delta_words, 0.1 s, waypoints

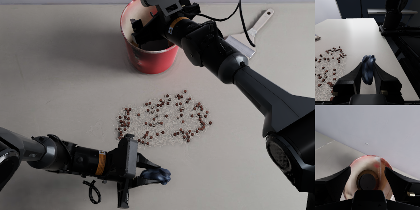R -15 651 513, -43 54 72, 86 0 51, 93. L -13 788 166, 87 48 -5, -5 -1 -100, 25. Camera 850, -1 92 40, 100 1 0

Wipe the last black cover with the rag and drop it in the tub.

R right 4 down 10 tipnear 1 tipright 1 open 1 L right 1 up 1 away 1 tipaway 1 close 25
